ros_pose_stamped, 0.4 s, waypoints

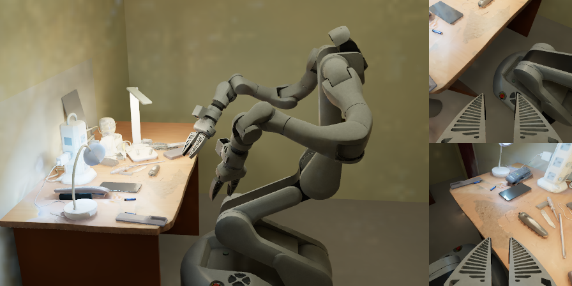R 316 -55 90, 42 57 -71, 80 -60 0, 36. L 125 290 78, 28 -36 -89, -79 -62 0, 63. Base. Camera -70 1762 818, 14 -93 -34, -99 -15 0
right_pose: {position: {x: 0.3156, y: -0.0546, z: 0.0905}, orientation: {x: -0.827, y: -0.411, z: -0.342, w: 0.173}}
right_gripper: {position: 0.0365}
left_pose: {position: {x: 0.1250, y: 0.2898, z: 0.0780}, orientation: {x: 0.874, y: -0.426, z: 0.211, w: 0.102}}
left_gripper: {position: 0.0629}
base: {forward: 0.0000, left: 0.0000, turn_left: 0.000}

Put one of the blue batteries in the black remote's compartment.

right_pose: {position: {x: 0.3152, y: -0.0540, z: 0.0903}, orientation: {x: -0.829, y: -0.405, z: -0.345, w: 0.170}}
right_gripper: {position: 0.0362}
left_pose: {position: {x: 0.1250, y: 0.2898, z: 0.0783}, orientation: {x: 0.874, y: -0.426, z: 0.212, w: 0.101}}
left_gripper: {position: 0.0622}
base: {forward: 0.0191, left: 0.0059, turn_left: -0.026}
